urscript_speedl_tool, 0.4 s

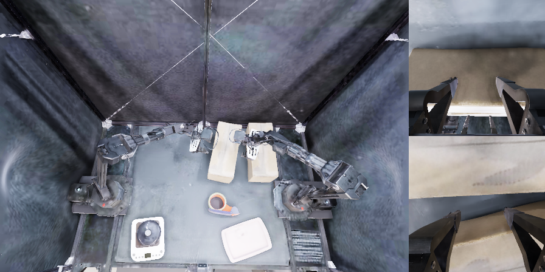R 219 1000 397, -33 94 8, 22 -1 98, 58. L 38 1043 431, 65 75 -16, 23 1 97, 58. Camera 1143, 2 90 43, 100 -2 0

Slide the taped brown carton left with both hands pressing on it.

speedl(in_tool([-0.025, -0.003, 0.082, 0.00, 0.00, -0.01]), a=5) # right
rq_move(2) # right
speedl(in_tool([0.000, 0.000, 0.000, 0.00, 0.00, 0.00]), a=5) # left
rq_move(1) # left
